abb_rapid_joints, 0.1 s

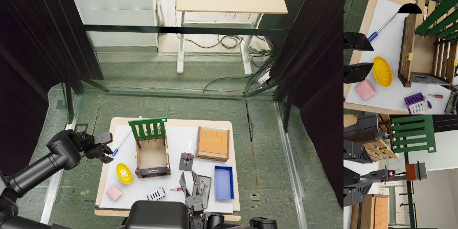R joints -12 -44 90 -94 -18 -44 -68, 331 -116 127, 98 20 -10, 19 -98 -10, 44. L joints -82 79 -90 -122 30 52 -54, 387 287 203, 7 -25 -97, -97 -26 0, 27. Camera 65 -44 1292, 47 2 -88, 4 -100 0
T_ROB_R: MoveAbsJ [-12.4,-43.9,90.4,-93.6,-17.9,-44.1,-67.7], vmax, fine, tool0;
T_ROB_R: g_MoveTo 44.4;
T_ROB_L: MoveAbsJ [-81.8,79.0,-89.8,-122.2,30.1,52.0,-53.5], vmax, fine, tool0;
T_ROB_L: g_MoveTo 27.2;

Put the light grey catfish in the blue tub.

T_ROB_R: MoveAbsJ [-12.5,-43.9,90.4,-93.9,-18.1,-43.7,-67.8], vmax, fine, tool0;
T_ROB_R: g_MoveTo 44.8;
T_ROB_L: g_MoveTo 26.0;
